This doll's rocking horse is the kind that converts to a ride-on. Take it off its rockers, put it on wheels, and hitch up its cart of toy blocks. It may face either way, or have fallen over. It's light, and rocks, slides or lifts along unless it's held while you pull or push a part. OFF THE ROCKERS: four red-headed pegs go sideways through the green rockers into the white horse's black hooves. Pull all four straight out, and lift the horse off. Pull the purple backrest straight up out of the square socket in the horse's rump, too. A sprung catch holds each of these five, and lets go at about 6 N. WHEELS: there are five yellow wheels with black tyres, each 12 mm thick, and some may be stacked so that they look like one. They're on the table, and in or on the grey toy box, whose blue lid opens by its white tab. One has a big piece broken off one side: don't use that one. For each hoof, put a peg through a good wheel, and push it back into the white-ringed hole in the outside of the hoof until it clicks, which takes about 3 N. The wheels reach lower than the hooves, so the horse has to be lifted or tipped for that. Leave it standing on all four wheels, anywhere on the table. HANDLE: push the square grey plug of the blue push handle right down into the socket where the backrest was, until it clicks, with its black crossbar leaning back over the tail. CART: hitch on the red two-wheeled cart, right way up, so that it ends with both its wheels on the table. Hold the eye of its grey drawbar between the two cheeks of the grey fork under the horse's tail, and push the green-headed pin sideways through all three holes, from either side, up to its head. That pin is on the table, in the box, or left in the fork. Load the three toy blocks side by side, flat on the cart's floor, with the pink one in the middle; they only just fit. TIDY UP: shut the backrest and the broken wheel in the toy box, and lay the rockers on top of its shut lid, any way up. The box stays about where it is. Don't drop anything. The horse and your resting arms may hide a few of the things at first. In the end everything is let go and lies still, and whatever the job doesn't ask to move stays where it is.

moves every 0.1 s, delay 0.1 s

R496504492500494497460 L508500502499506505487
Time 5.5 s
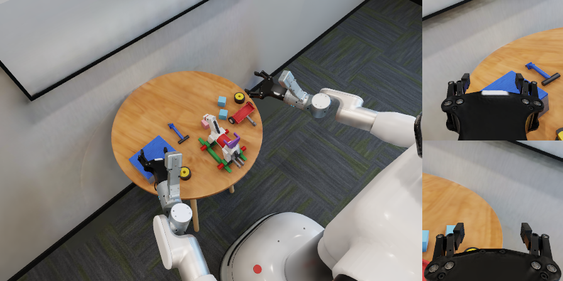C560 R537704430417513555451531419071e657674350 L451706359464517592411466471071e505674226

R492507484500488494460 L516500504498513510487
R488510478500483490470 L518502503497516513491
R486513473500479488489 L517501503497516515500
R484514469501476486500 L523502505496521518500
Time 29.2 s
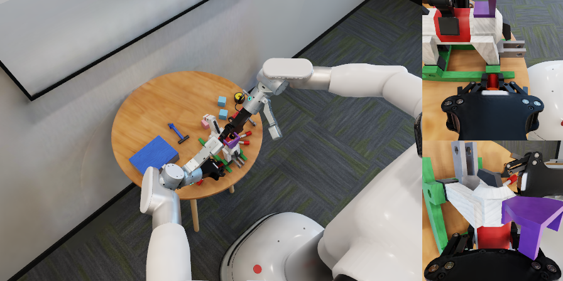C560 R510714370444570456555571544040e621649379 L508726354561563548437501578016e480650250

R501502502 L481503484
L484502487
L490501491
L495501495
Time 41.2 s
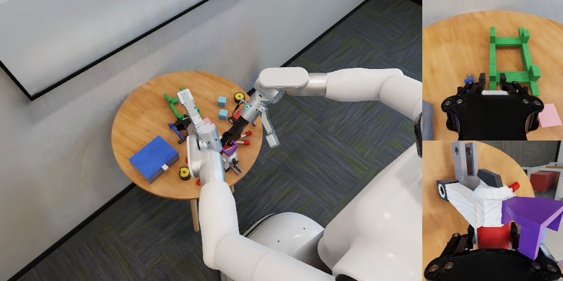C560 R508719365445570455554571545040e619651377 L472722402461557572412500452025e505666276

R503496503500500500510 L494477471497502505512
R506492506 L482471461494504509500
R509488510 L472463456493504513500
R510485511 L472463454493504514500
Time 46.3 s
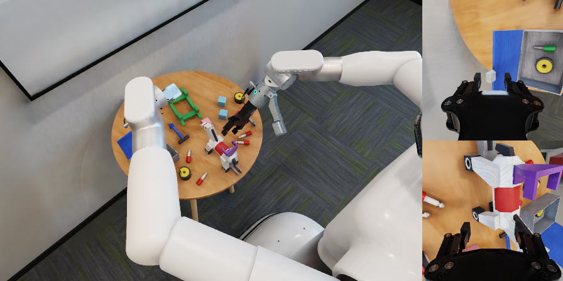C560 R516711381447581475566558547056e627640383 L439691372468588535436453560033e477617271

R514499553523517490500 L545505478519487476500
R516505554523517488500 L549528473520485472500
R515507554522516488500 L549538471520485471500
R513513551522516489500 L547547471518486472500
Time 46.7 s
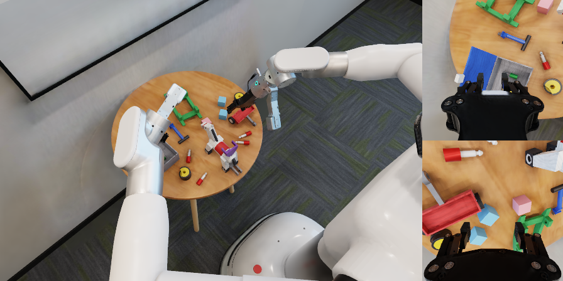C560 R523711405460590517586530542056e627636384 L457691365489582556413465534028e472625250

R514518552522517489500 L545553471516486474500
R511525540517513491500 L537562474512489479500
R509530531513510492500 L529567477509492484500e517534477
R508526520509507494500 L520560488505494489500e514531493
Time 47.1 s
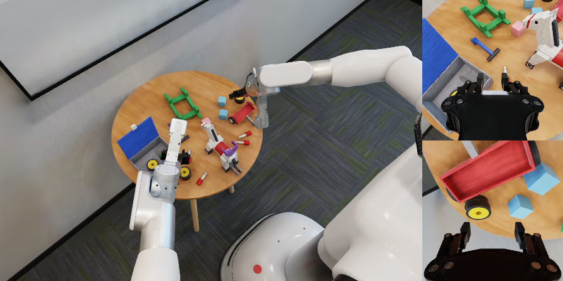C560 R528718425480585549596507527056e618638383 L473710357504567574401491513028e476639233

R505518512506505496500 L516552496502496491500
R503509505503502498500 L510532506502498495500
R502504500 L505520508
L502508506
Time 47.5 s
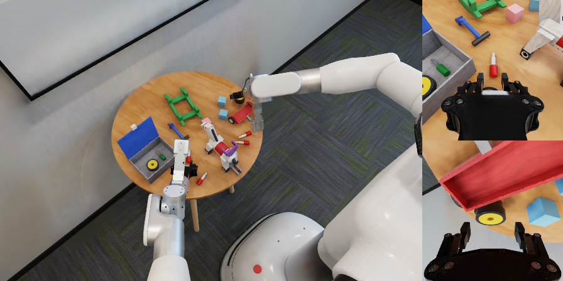C560 R530724430486582556598501522056e612641380 L477726357506563577400500508028e480648233

L501503502
hold
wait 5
R499505504 L501505504499499500500
R499510507 L502509509499498500500
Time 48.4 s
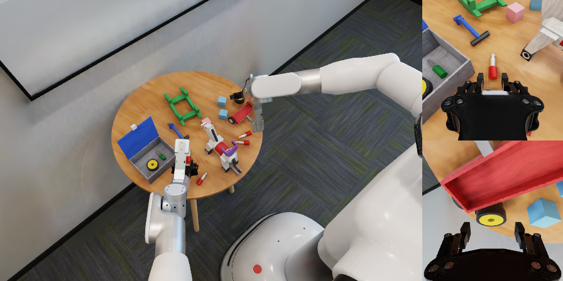C560 R530724430487582556598501522056e612641380 L478728358506564577400500508028e481650236

R498512508 L503510512
R498512508499500499500 L503510511500499500500
R498510507 L501508509
R498509505 L501506508
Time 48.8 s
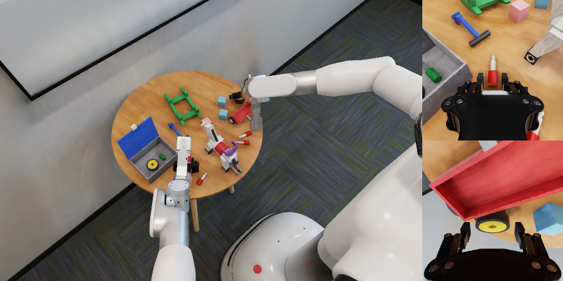C560 R529729433487582556598500522056e610643379 L478732362504564577400500506028e482652240

R498505501500500500460 L501504504500500500472
R499502500500500500460 L501500502500500500472
R499500500500500500460 L500499501500500500483
R499500500500500500460 L500499501500500500485
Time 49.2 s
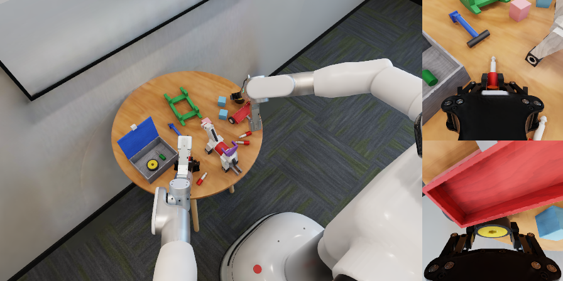C560 R529730434488582556598500522044e608643378 L479733364504564577400500505015e482653242

R499500500500500500460 L500499501500500500485
R499500500500500500460 L499499500500500500485
R499490499 L499490500
R499479499 L499481500
R493462491494499504490 L503468500502502500490
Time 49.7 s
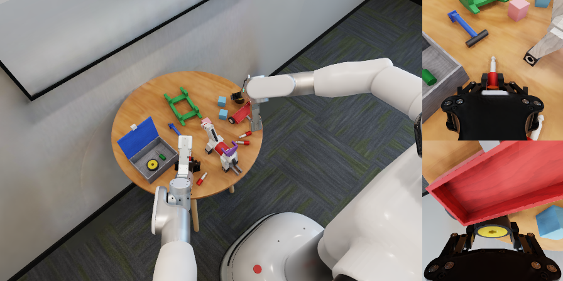C560 R530729434488582556598499522043e609642379 L479732363505565576400500506015e482653241

R489452483489498507490 L508462499504504500490
R484443475485497510490 L517454495507508499490
R482441468481496511490 L525449492509511499490
R478449461478496513490 L525448491509511499490
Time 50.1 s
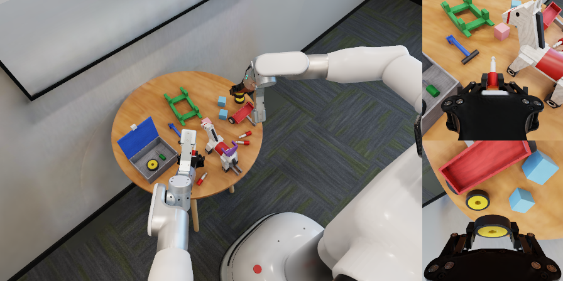C560 R526712424479590538596512524043e616636383 L485716362512559580401501514015e479647235

R476460457475496515490e512486506 L525450491509511499490
R477471453473495515490e510492504 L520458493507509499490
R479473456474495514490 L515467494505507499490
R478479454474496514490 L511475496504505500490
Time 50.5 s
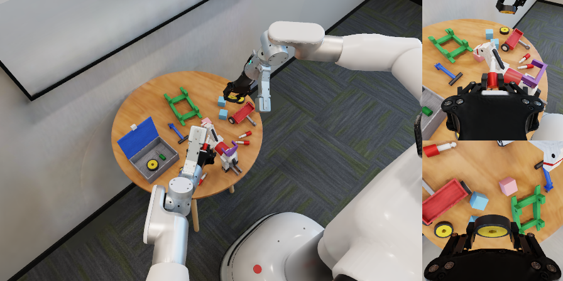C560 R516697404459591501589540520043e621632385 L495699359525550583404501529015e478641227

R478484454473496514490 L508481497504504500490
R480489453473496514490 L504489498502502500490e502501495
R480492454474496513490 L499495500
R483498460477497511490
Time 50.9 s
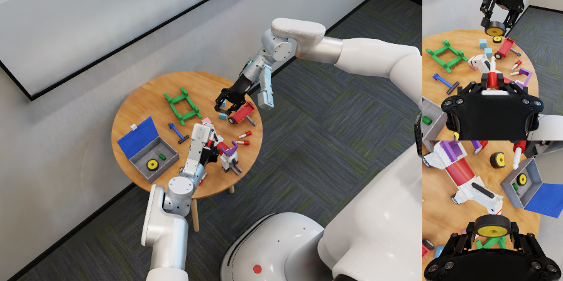C560 R508690384443574465578562506043e621637384 L498693358529547583405500533015e478640225

R485501468481498509490
R490502478487498506490
R492501485491499504490
R495499493495500503490
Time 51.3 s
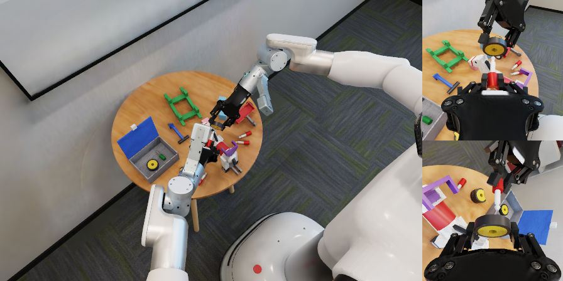C560 R503691372437558448571570493043e619643381 L498693358529547583405500532015e478640225

R497498498
R498497501
R498497500
R498497500
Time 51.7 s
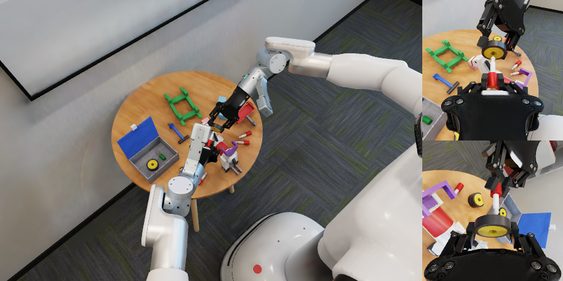C560 R502691371436555446570571491043e618645380 L498693358529547583405500533015e478640225

R498497500
R498497500
R498497500
R498497500
R499498500
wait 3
L501502501499500500490
L501503503498500501490
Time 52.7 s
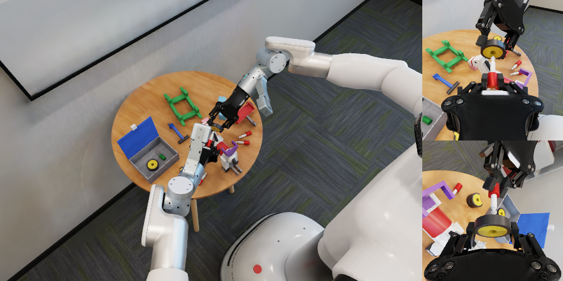C560 R502691371436555446569572491043e618645380 L498693358529547583405500533015e478640225

L500501503
L498499503
L498499504
L500498506
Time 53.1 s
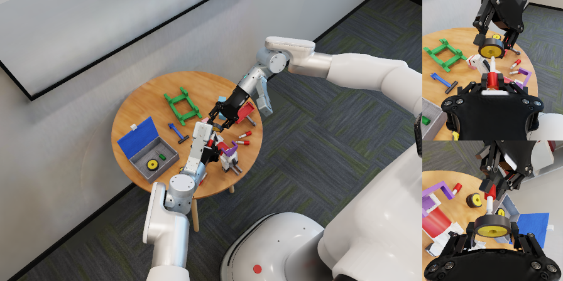C560 R502691371436555446569572491043e618645380 L499694358529549582406500533015e478641226

L500497507
L500497507
L500498508
L500497507
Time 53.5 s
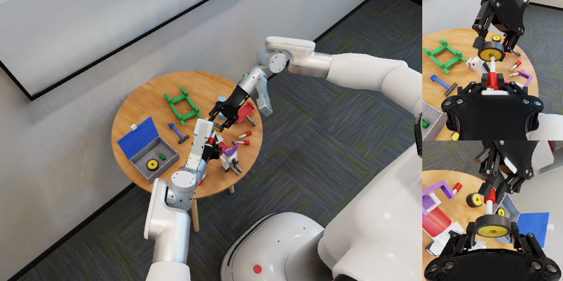C560 R502691371436555446569572490043e618645380 L499693360529549582406500533015e478642228

R499499498 L501496508
R499499496 L501495509
R499499495 L500500500500500500490
R499498493 L500500500
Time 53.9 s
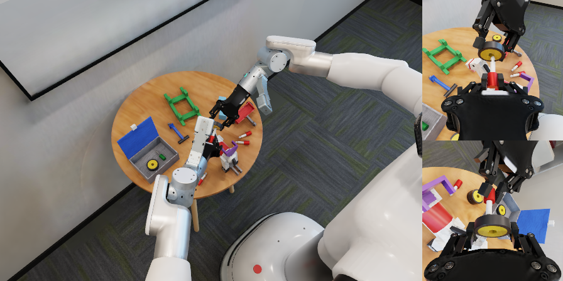C560 R502691373435555447569571490043e619644380 L500694362528550582405501533015e478642229

R498498493
R499498494
R499498494
R499499494 L498499498
R499499494 L496499495
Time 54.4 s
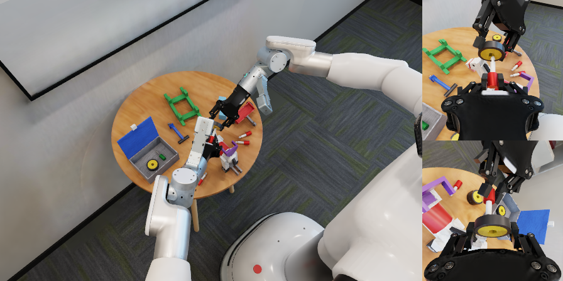C560 R502691373436555447569571490043e619644380 L500694362529550582406500533015e478642229

R499499495 L495500494501501500490
R499500497 L494500493
L494501495
L496501498
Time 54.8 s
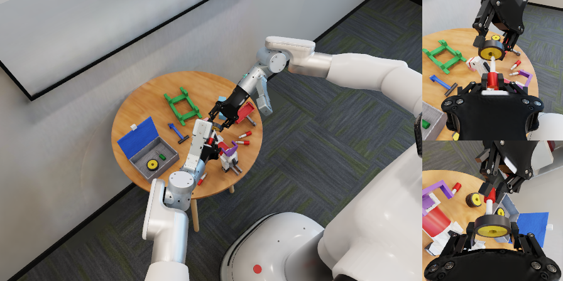C560 R502691371436554446569572491043e618645380 L499694360530549582406500534015e478641227

hold
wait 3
L498498502
L499496504499498500490
L499495504
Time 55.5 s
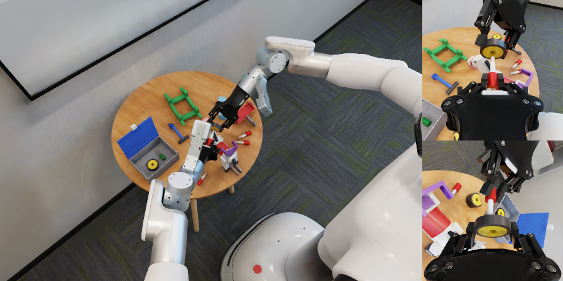C560 R502691371436554446569572491043e618645380 L498694359529550582406501533015e478641227

L502494506
L503496507
L502496507
L502496507
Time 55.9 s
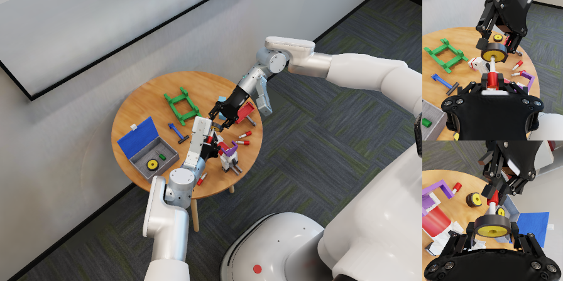C560 R502691371436555446569572490043e618645380 L498693361528550582405501532015e478641228

L502496508
R500499499 L501497507
L501497507
L501497508
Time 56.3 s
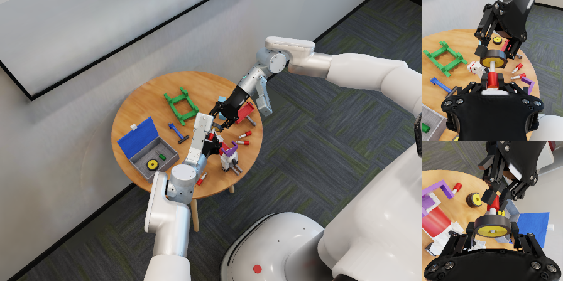C560 R502691371436555446569572491043e618645380 L499692363529550582405501533015e478642230

L500498507
L500498507
L501497507
L500498506
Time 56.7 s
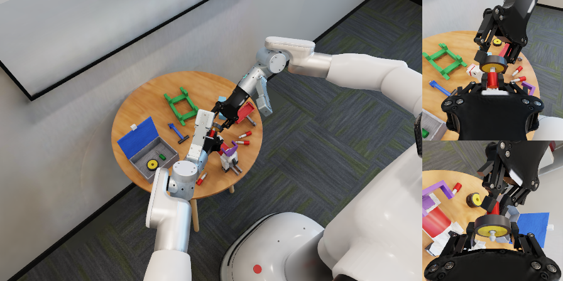C560 R502691371436555446569572491043e618645380 L500691366529550582405501533015e478643232

L499498503
L498499501
L498499501
L499499501
L498499501
L498499501
L498499501
L498499501
L498499501
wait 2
R500500500500500500514
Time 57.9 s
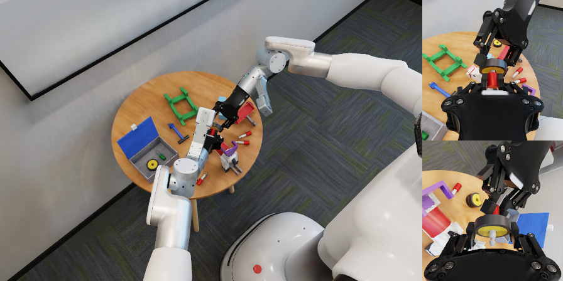C560 R502691371436555446569572491043e618645380 L501691367529550582405501533015e478643233

R500500500500500500512
R500500500500500500510
L503500500
L503500500
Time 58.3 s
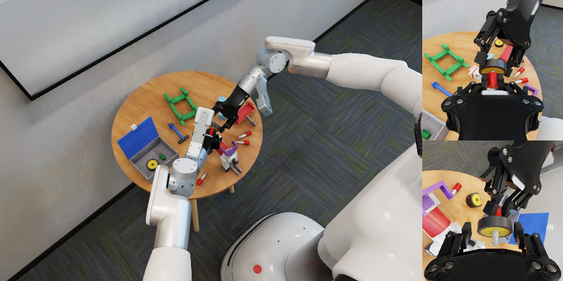C560 R502691371436555446569572491054e618644380 L500691367528550582405500532015e477643233

L502500499
L502500499
R506495505 L499502491
R512489511 L496505482
R516504510508494502500 L485522481499509500490
R517521505516489505500 L477536484498518501490
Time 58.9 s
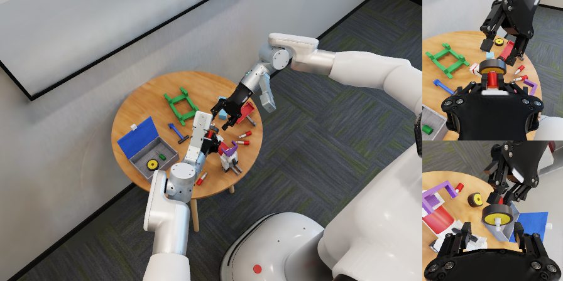C560 R505689373437555446569572494054e620644381 L498692363531549581406500535015e477642232

R514539494519485506500 L465546489496520502490
R512550487521483506500 L463546494496523502490
R509545484517486504500 L467539497497519502490
R507535484512489503500 L473532500498515502490
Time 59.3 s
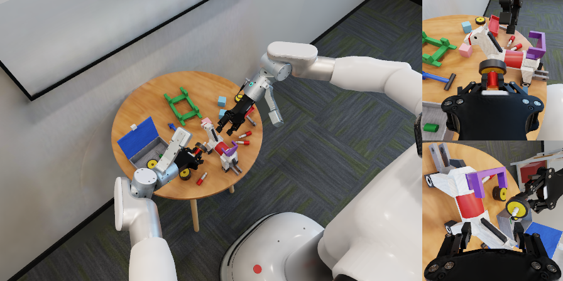C560 R510705372443566451560574530054e622647380 L487709358554553566423500563015e478645243

R505524490509492503500 L482523500499511501490
R503517491506494502500 L488516501499507501490
R501509495503497501500 L495508501499504501490
R500503497 L499503502
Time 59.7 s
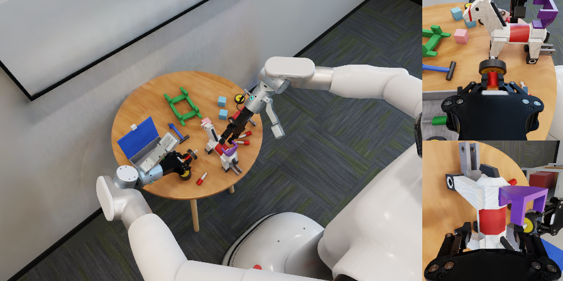C560 R512714369446570454554571545054e622650378 L479718357561555556433500574015e481648260

R501501498e500496502
R501501499
L502501499
L502501499
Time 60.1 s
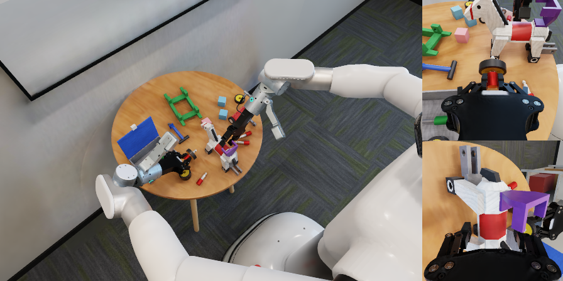C560 R512714368446570454553571546054e622650378 L479718358561556556433500574015e482648262

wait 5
R496505497
R493509495
R492511491499501500500
R493512491
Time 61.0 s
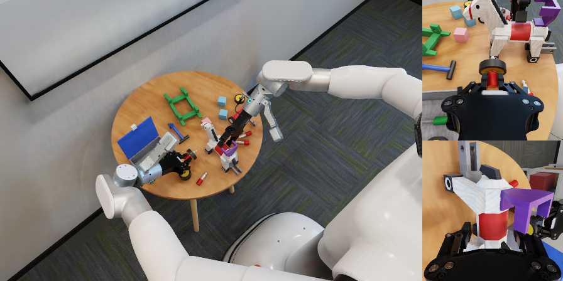C560 R510716368445570454553571546054e621650378 L479718357562556556433500574015e482648262

R495511491
R495508492
R497505495500500500460e496497501
R499502497500500500460e498495502
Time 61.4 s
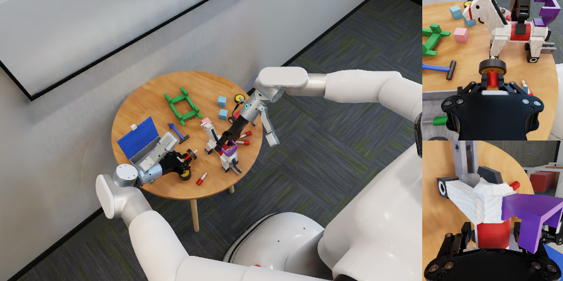C560 R508719365445570455554571545049e618652377 L479718357562556556433500574015e482648262

R501500500500500499460
R500500500500500500461
R500500500500500500461
R500500499500500500461
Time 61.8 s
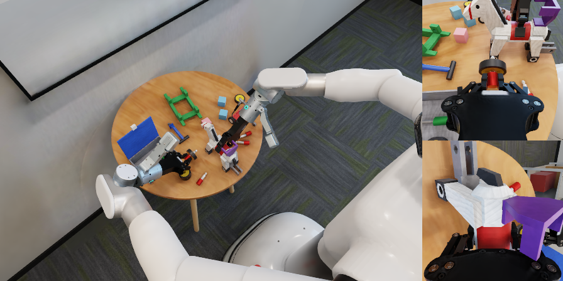C560 R508720365445570455554571545040e618651377 L479718357562556556433500574015e482648261

R500489498500501499490 L507501503505503503490
R501478496501503498490 L513503507511506507490
R502468490504508496490 L518505509515508510490e498499495
R503463484506513493490 L520506509516510512490e498499496
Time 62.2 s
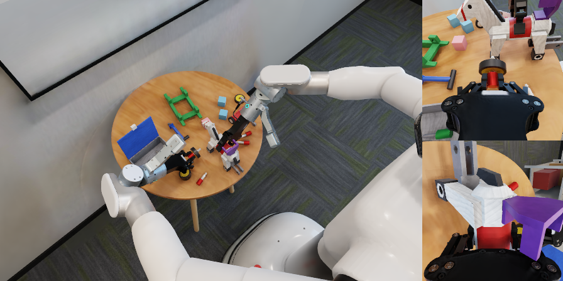C560 R509716364446573459559568543040e620649378 L483719360561553558438486578015e482648261

R503468483505510494490 L516505505511509510490
R502476487503506497490 L510501506509505506490
R500488495502503499490 L505501502504502503490
R499494497 L502501500
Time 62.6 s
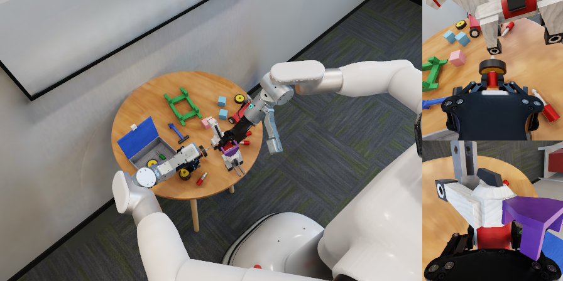C560 R510706360447580471570560538040e625646381 L489720362561551560450467580016e482649260

R499496499
R499497499 L497500500
R499497500 L497499500
R499497500 L497499500
R499497499 L498500500
R498497499
R499498500 L498499500
R499498500
R499498500
R499498500
R499498500
R499498500
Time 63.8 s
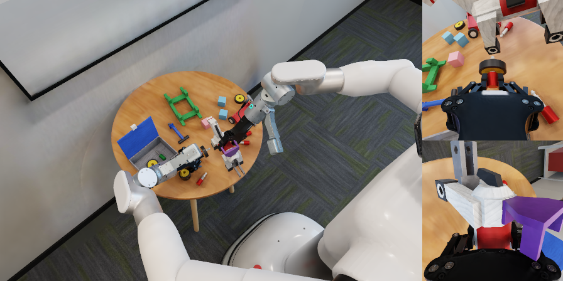C560 R510705359447580471570560538040e625646381 L489721362561552560450467580016e482649260

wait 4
L502500502501501499490
L504500502502501497490
L506500503
L507502503
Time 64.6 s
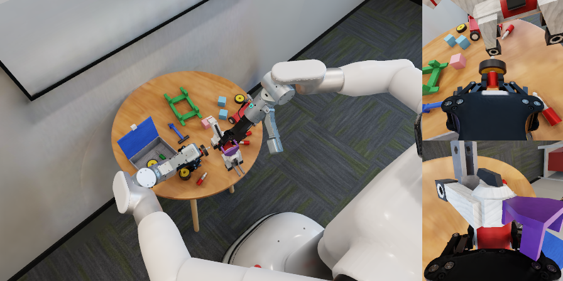C560 R510705360447580471570560538040e625646381 L490720363562549561450466579016e482649261

L508501503
L510500503
L509501503
L506501501
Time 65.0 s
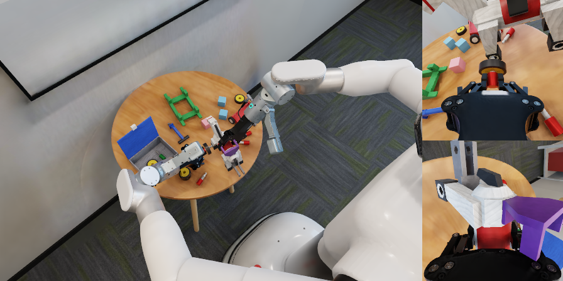C560 R510705360447580471570560538040e625646381 L492719364563549561449466579016e482649261

L507501502
L508500503
L507500502
L507500503
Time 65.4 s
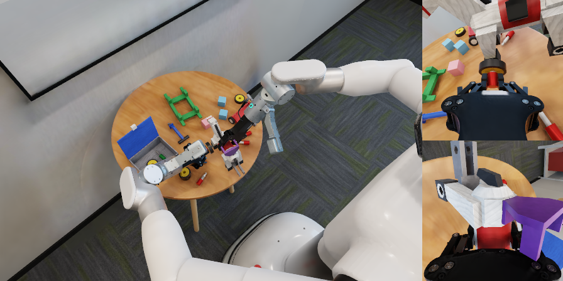C560 R510705360447580471570560538040e625646381 L494719365563549561449466580016e482649261

L508500503
L507500503
L505500501
L503501500
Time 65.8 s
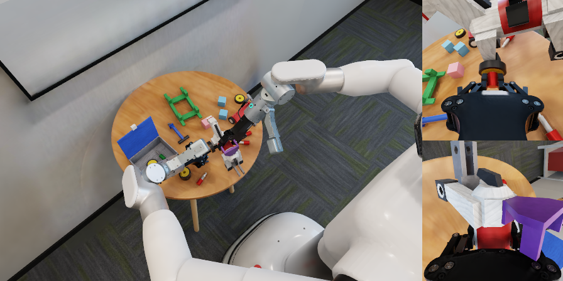C560 R510705360447580471570560538040e625646381 L496719366562549561449466579015e482649261

L503501500
L503501500
L503501500
L503501500
L503501500
L503500500
L502500500
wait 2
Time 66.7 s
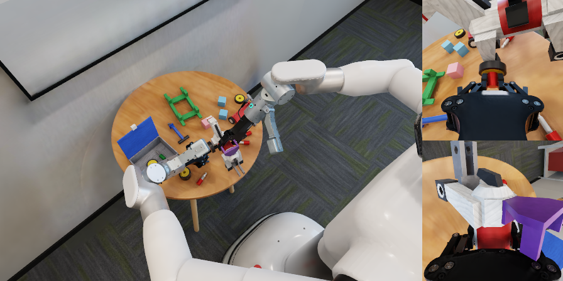C560 R510705360447580471570560538040e625646381 L496719366562549561449466579015e482649260

L501500500500501500514
L501500500500501500512
L501500501500500500509
hold
hold
